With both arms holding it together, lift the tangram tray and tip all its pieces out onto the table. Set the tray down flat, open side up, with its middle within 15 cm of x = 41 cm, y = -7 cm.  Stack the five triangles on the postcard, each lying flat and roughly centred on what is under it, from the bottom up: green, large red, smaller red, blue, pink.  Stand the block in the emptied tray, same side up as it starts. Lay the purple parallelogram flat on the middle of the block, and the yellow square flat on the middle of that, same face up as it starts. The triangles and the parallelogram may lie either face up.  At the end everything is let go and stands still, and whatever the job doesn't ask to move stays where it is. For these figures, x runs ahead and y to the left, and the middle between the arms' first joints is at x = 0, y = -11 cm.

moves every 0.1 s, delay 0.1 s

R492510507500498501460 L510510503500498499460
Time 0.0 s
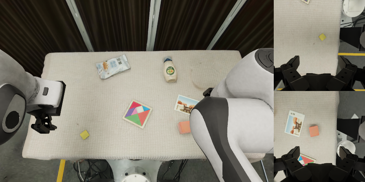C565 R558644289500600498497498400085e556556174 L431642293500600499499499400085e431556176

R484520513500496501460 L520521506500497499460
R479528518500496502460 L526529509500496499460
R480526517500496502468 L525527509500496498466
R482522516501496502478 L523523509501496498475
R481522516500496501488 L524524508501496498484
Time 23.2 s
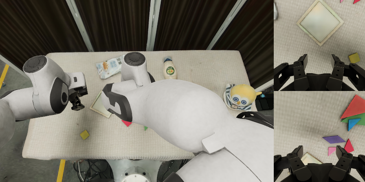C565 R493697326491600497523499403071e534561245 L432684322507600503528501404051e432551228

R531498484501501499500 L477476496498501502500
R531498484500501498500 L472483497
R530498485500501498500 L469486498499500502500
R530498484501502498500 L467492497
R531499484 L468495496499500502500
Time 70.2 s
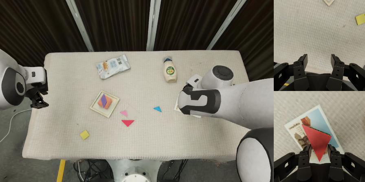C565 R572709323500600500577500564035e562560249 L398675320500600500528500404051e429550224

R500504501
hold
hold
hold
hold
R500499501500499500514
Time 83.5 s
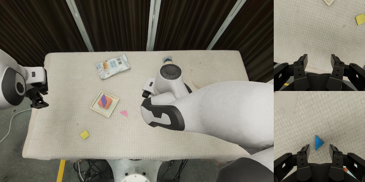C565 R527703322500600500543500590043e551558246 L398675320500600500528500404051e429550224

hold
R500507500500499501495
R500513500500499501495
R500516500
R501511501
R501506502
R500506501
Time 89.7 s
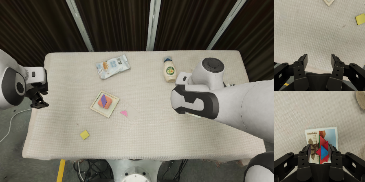C565 R557700325500600500546500589039e559556242 L398675320500600500528500404051e429550224

R468496496
R466497495
R466499494499501500500
R468499494
R468499495500502499500
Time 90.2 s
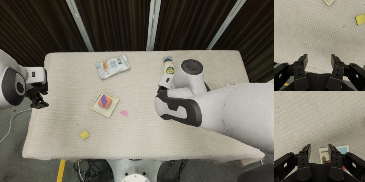C565 R540699322499600500547501588039e555556241 L398675320500600500528500404051e429550224

R467499496
R467499496
R468500497
R468501496
R467500495499502500500
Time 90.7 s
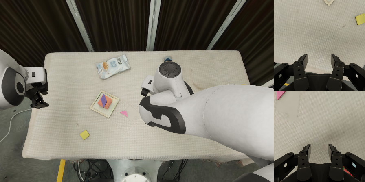C565 R522699321500600500548500588039e551556241 L398675320500600500528500404051e429550224

R467499496
R468499497
R467501496
R467502495
R467501496500502500500
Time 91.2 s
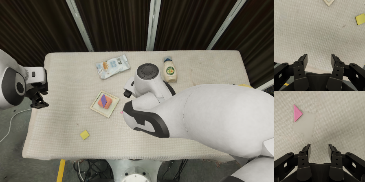C565 R504699318500600500549500587039e546558243 L398675320500600500528500404051e429550224

R468501497
R482501498
R484503498
R484503498
R479503497
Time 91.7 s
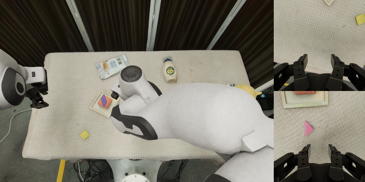C565 R493700317500600500550500586039e543559246 L398675320500600500528500404051e429550224

R487501497
R494502499
R493504499
R490505499
R490504499
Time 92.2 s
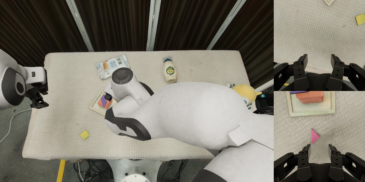C565 R487701316500600500550500586039e541561248 L398675320500600500528500404051e429550224

R493503500
R494503499
R493503499
R494503499500501500500
R497502500
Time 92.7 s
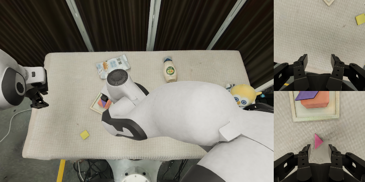C565 R483703316500600500551501586039e539562249 L398675320500600500528500404051e429550224

hold
hold
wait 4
R499507500
R499513500
R499516500
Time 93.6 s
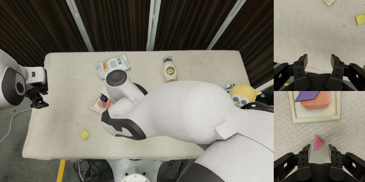C565 R483705315500600499551501586039e538563251 L398675320500600500528500404051e429550224

R500511501500501500500
R500507502
R499507501
R499509500
R500506500
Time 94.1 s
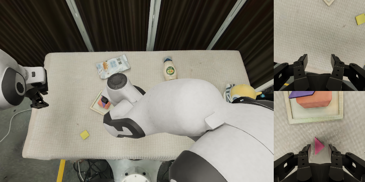C565 R483710316500600499552501585039e537566254 L398675320500600500528500404051e429550224

R500504501
R500504501
R499504500
R499503500
R500501501500500500461
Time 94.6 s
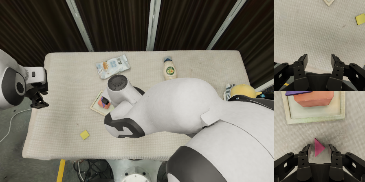C565 R483712316500600499552501585039e537567255 L398675320500600500528500404051e429550224

R500501501500500500461
R500501501500500500465
R500501500500500500475
R500501500500500500478
R500501500500500500478
